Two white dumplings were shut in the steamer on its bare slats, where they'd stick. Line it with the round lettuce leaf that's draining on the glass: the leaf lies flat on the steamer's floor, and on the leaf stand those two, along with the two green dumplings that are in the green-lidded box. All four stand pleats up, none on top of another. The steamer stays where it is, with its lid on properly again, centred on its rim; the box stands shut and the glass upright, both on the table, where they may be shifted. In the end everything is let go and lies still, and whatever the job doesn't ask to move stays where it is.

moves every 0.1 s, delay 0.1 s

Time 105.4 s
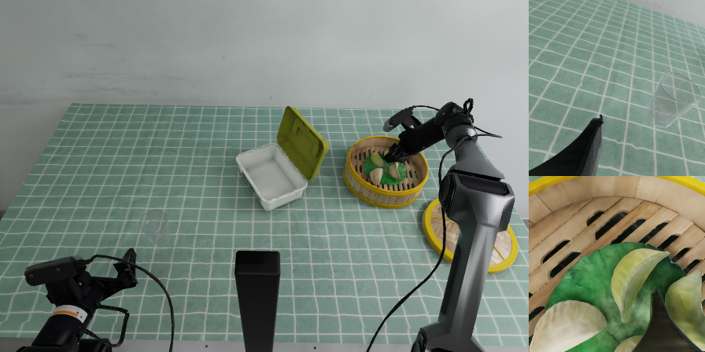C549 R589674418469588535574499567034 L424654328498539592597477511100

R508449493509500499500
R511450494509500498500
R512457494508501498500
R509474495504500499500
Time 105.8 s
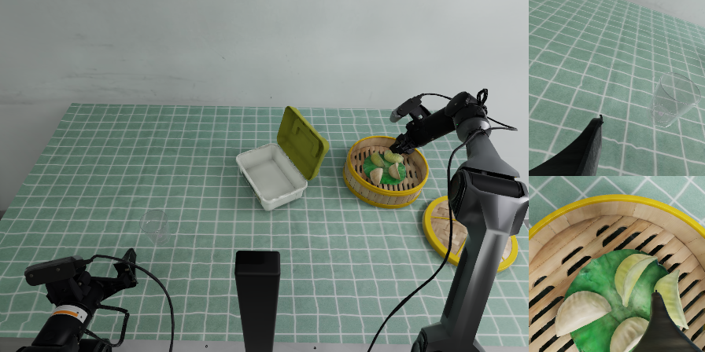C549 R591660417470585542574493567034 L424654328498539592597477511100

R506487496
R504494497
R504494498
R504494498
R504494498
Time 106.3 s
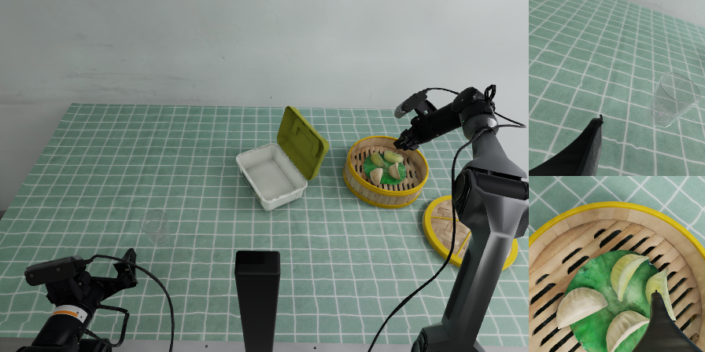C549 R591659416470585543574492567034 L424654328498539592597477511100

R504495499
R503495499
R501496500
R500497500
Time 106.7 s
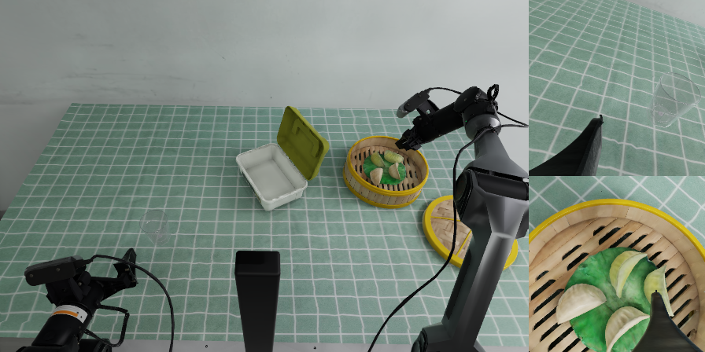C549 R592658416470585543574492567034 L424654328498539592597477511100

hold
hold
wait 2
R485490495500502501500
R471480491499504502500
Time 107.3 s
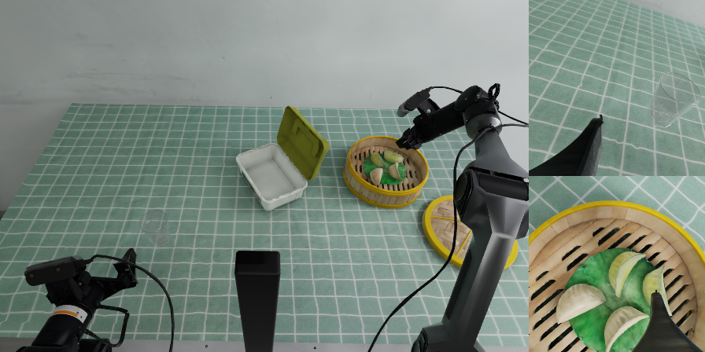C549 R591655415470585544575492566034 L424654328498539592597477511100

R453469486499507504500
R439465484499508505500
R433466482498510505491
R433469482497511505491
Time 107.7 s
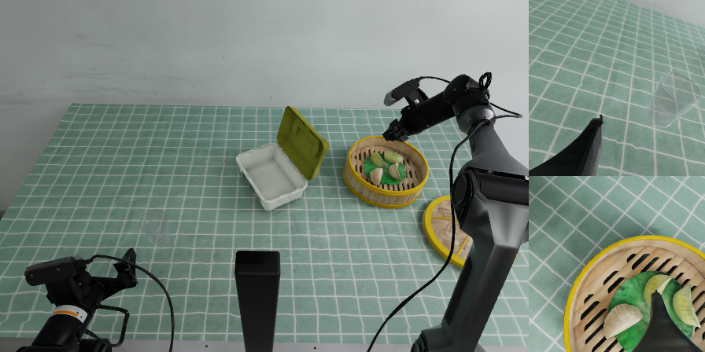C549 R571642410469583545580497560028 L424654328498539592597477511100

R432473482497511506489
R432477482497511506494
R430481483497512506492
R429484483497512505494
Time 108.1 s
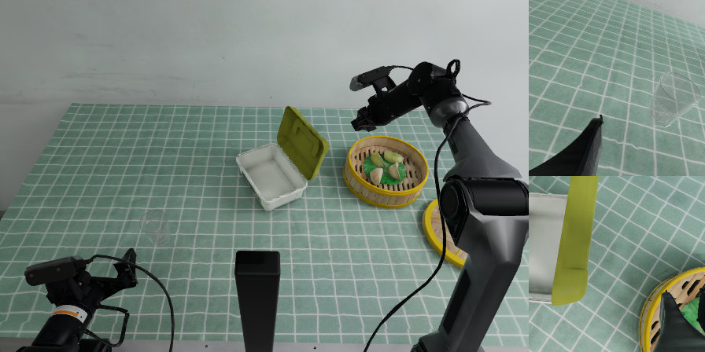C549 R550634405468583546585504553018 L424654328498539592597477511100

R427489484497512505492
R427491485497512506494
R427493488498512506494
R427497489499512506500
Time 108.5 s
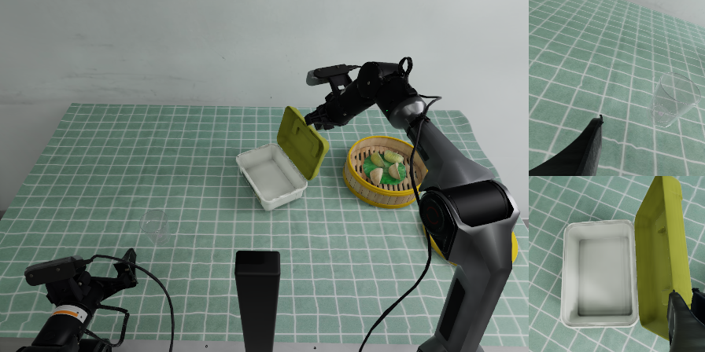C549 R525629399467582546590512543006 L424654328498539592597477511100

R436505492498511504494
R444510494498510503500
R466509499499507502500
R486508502499504500500
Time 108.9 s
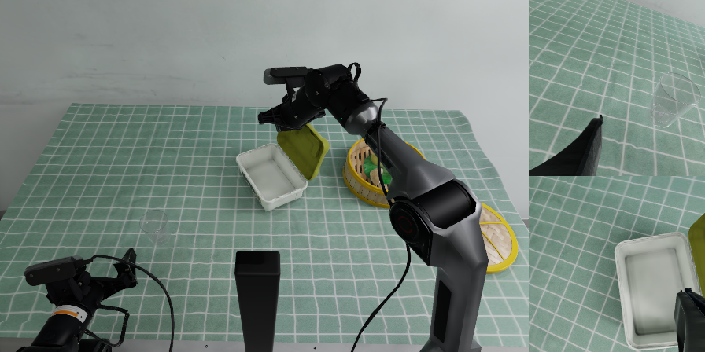C549 R504629396467581548592517534000 L424654328498539592597477511100

R498507504
R500506504
R501506503
R501506503
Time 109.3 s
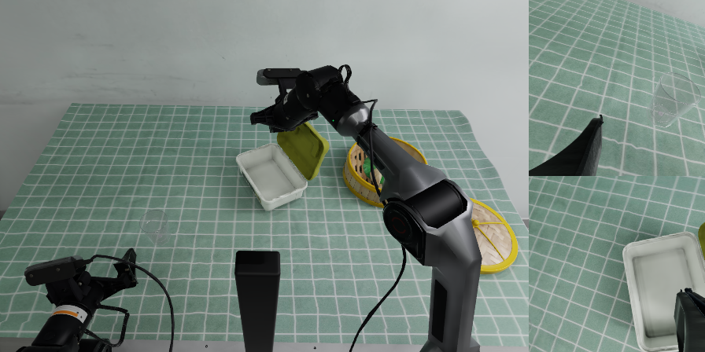C549 R504629396468582548593517533000 L424654328498539592597477511100

R500506503
R499504502
R499501501
hold
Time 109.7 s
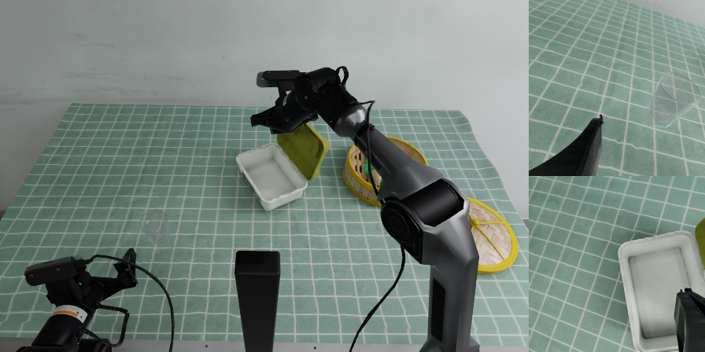C549 R504631397469582548593516532000 L424654328498539592597477511100

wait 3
R507497511501503502500
R513494522502506504500
R524491534503509507500
R534490542503511509500
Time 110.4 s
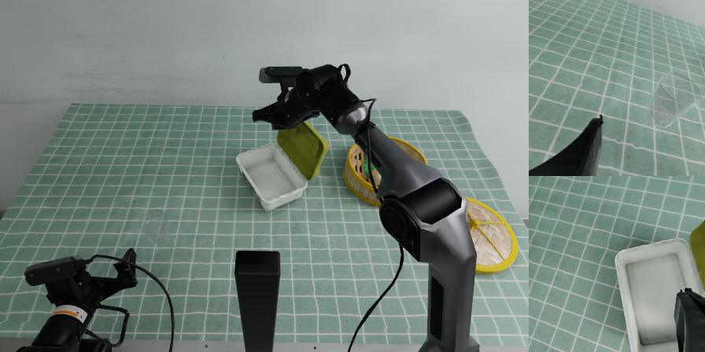C549 R507629402470580551594517529000 L424654328498539592597477511100

R540491542503512510500
R542492540503512510500
R543499536501511509500
R544506533499511509500
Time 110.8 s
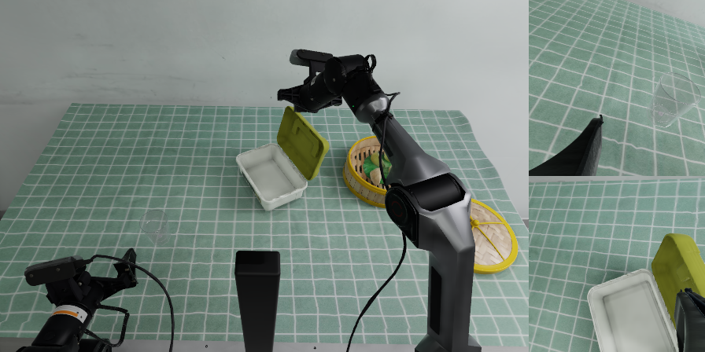C549 R522627415470576558595526515000 L424654328498539592597477511100

R539522527495510508500
R534535523492508507500
R519543514491505505500
R507545507491503504500
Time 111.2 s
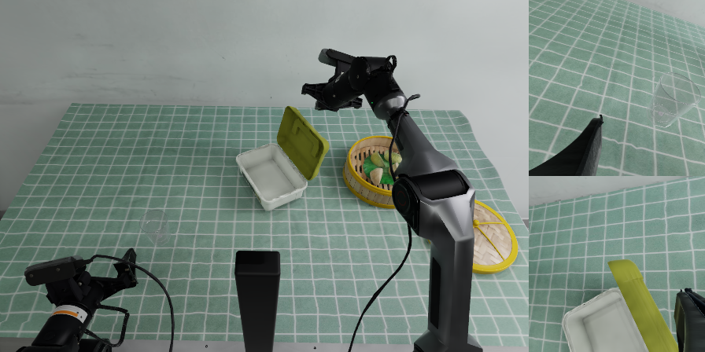C549 R535638423471579555594534501000 L424654328498539592597477511100

R497538500493501502500
R492531497495500501500
R493518497497499501500
R495509499
